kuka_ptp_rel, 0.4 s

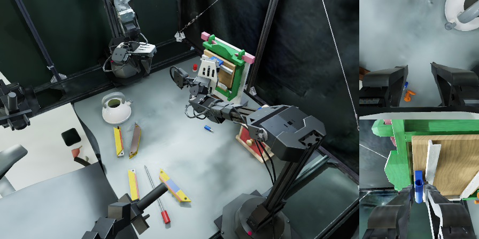R joints -1 2 29 -110 56 38, 182 -11 276, 79 61 -5, -5 -2 -100, 12. L joints -8 -19 23 5 79 48, -15 189 208, 6 -12 -99, -54 83 -14, 34. Camera -311 -529 794, 35 55 -76, 84 -55 -1

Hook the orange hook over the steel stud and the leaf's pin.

R: GRIP(0.0)
L: PTP_REL {A1 7.71, A2 4.35, A3 3.21, A4 1.84, A5 -2.64, A6 -2.44}
L: GRIP(34.4)
